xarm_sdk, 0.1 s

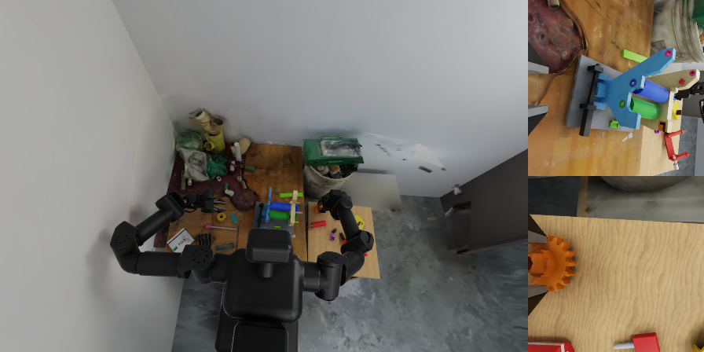R 467 -330 9, -4 25 -97, -99 -15 0, 39. L 339 251 221, 15 -76 -63, -98 -20 0, 30. Camera -85 14 1424, 47 2 -88, 9 -100 2
right.set_servo_cartesian([467.1, -330.5, 9.3, -180.0, 14.6, -81.5])
right.set_gripper_position(310)
left.set_servo_cartesian([338.9, 251.0, 221.0, 179.9, -51.1, -78.5])
left.set_gripper_position(236)

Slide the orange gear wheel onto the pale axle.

right.set_servo_cartesian([468.4, -329.8, 8.5, -179.9, 14.5, -81.5])
right.set_gripper_position(11)
left.set_servo_cartesian([339.0, 251.1, 221.2, 180.0, -51.1, -78.6])
left.set_gripper_position(242)
